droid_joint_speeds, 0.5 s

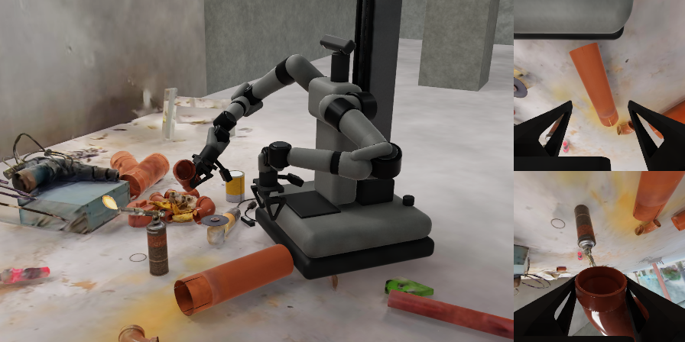R joints -40 50 -54 -124 -82 -18 -54, 491 -44 310, 66 19 -73, -6 98 20, 66. L joints -4 73 -7 -142 -23 -50 -92, 305 173 273, 0 -2 -100, 1 100 -2, 89. Camera 891 1625 974, -33 -88 -34, -94 35 0

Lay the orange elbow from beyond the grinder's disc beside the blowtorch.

[0.00, 0.00, 0.00, 0.00, 0.00, 0.00, 0.01, 0.72, 0.00, 0.00, 0.00, 0.00, 0.00, 0.00, 0.00, 0.01]
